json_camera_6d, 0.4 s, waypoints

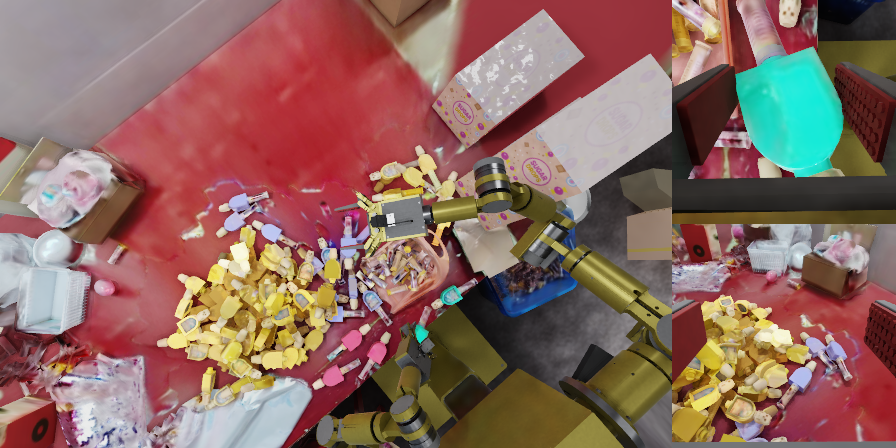R 8 13 889, -93 16 34, -14 -99 9, 82. L 249 327 1118, 30 -18 94, 65 76 -7, 54. Camera 1304, 0 -10 -100
{"right": {"position": [0.008, 0.013, 0.889], "rotation": [-0.350, -0.037, -0.936, -0.139, -0.986, 0.090], "gripper": 0.082}, "left": {"position": [0.249, 0.327, 1.118], "rotation": [0.698, -0.628, -0.345, 0.649, 0.758, -0.066], "gripper": 0.054}}

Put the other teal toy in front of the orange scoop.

{"right": {"position": [0.008, 0.013, 0.889], "rotation": [-0.350, -0.036, -0.936, -0.139, -0.986, 0.090], "gripper": 0.083}, "left": {"position": [0.254, 0.325, 1.188], "rotation": [0.696, -0.631, -0.343, 0.653, 0.755, -0.064], "gripper": 0.037}}
